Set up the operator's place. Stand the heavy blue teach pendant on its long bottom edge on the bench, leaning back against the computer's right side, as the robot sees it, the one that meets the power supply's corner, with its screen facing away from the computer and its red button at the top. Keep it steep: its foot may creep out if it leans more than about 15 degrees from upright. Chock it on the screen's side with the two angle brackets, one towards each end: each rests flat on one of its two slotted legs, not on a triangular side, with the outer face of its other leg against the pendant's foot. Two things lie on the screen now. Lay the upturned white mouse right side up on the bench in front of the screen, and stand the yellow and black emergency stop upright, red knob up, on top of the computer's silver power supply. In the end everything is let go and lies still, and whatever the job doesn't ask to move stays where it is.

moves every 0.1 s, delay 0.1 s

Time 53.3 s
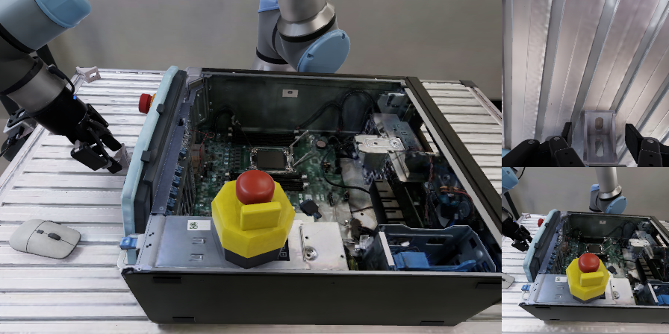C546 R436612363540591512472500596062

R501500501500500500460
hold
R500499500500500500460
R500499500500500500465
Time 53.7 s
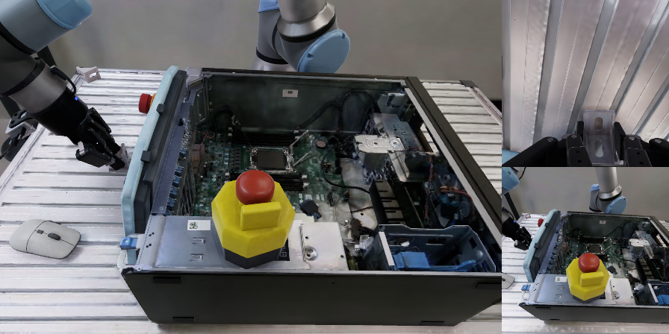C546 R436612363541591512472500596035

R500499500500500500465
R503490500500503500465
R506480501500505500490
R520482503500518500490
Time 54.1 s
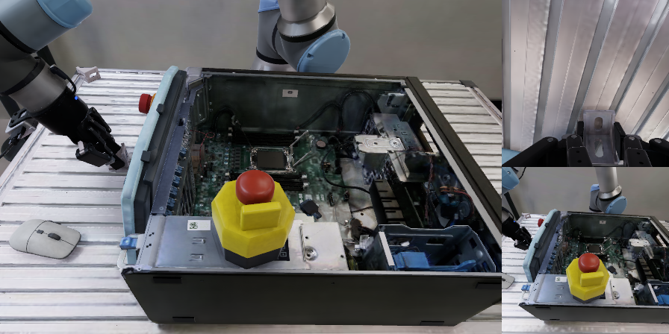C546 R436611364541591512473500596035

R533487506500529500490
R538497506500529500490
R539505504500525500490
R533510502500517500490
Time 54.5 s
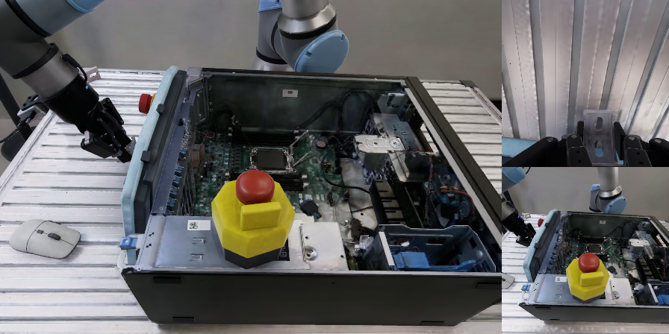C546 R444608365542591503493500600035

R527512501500510500490
R518510500500505500490
R511507500
R506504499
